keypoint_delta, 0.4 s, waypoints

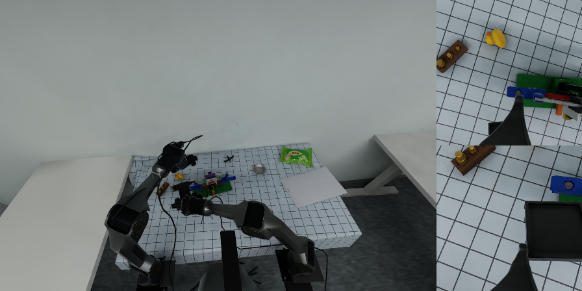R -184 837 377, -24 85 47, 93 6 36, 56. L -186 709 497, -1 92 40, 95 -12 30, 68. Camera 984, -2 75 66, 100 3 0

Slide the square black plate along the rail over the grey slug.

R449571522531466564458457536 L500500500
